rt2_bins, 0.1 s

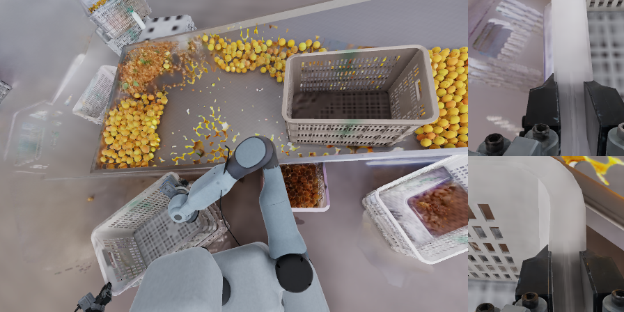R 455 200 523, 64 31 -70, 44 -90 0, 15. L 92 607 528, 68 23 -69, 34 -94 2, 13. Camera 90 -238 1429, 39 14 -91, -25 -94 -25

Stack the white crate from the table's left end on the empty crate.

0 128 128 128 128 128 128 255 128 128 128 128 128 128 255
